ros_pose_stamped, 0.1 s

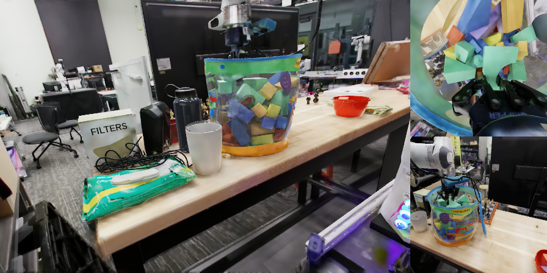R 456 143 215, 1 0 -100, -92 39 -1, 31. Camera -81 586 269, 83 -46 -33, -51 -86 -8
pose: {position: {x: 0.4562, y: 0.1432, z: 0.2150}, orientation: {x: -0.551, y: 0.834, z: -0.002, w: 0.006}}
gripper: {position: 0.0310}

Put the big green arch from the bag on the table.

pose: {position: {x: 0.4529, y: 0.1415, z: 0.2140}, orientation: {x: -0.551, y: 0.834, z: -0.002, w: 0.006}}
gripper: {position: 0.0003}
